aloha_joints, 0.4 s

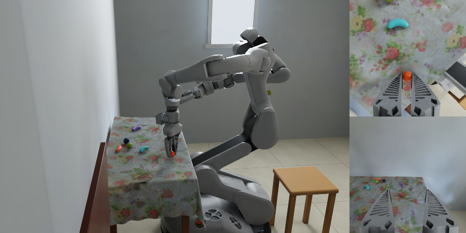R joints -143 4 9 -166 4 -23 7, 358 -258 172, 93 0 -36, 1 -100 1, 119. L joints -29 47 115 -103 -118 68 24, 433 189 23, 0 -1 -100, -70 -71 0, 31. Camera 573 1787 811, -9 -93 -34, -100 10 0
[-0.499, 0.817, 2.012, -1.796, -2.056, 1.182, 0.427, 0.26, -2.495, 0.064, 0.156, -2.891, 0.078, -0.410, 0.116, 0.99]

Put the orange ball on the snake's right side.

[-0.617, 0.732, 2.047, -1.777, -2.039, 1.231, 0.310, 0.21, -2.495, 0.064, 0.156, -2.891, 0.078, -0.410, 0.116, 0.99]
